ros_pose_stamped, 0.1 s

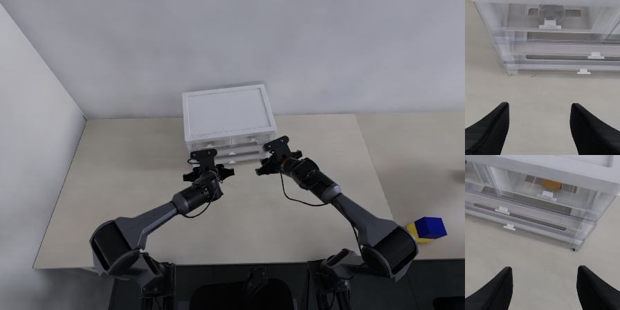R 340 -105 237, 63 28 -73, 41 -91 0, 52. L 313 109 220, 65 9 -75, 12 -99 -2, 50. Camera -113 30 1018, 52 -1 -85, -2 -100 -1
right_pose: {position: {x: 0.3396, y: -0.1055, z: 0.2372}, orientation: {x: -0.909, y: -0.193, z: -0.362, w: 0.077}}
right_gripper: {position: 0.0515}
left_pose: {position: {x: 0.3128, y: 0.1088, z: 0.2202}, orientation: {x: -0.935, y: -0.053, z: -0.350, w: 0.029}}
left_gripper: {position: 0.0501}

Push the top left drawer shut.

finished: true
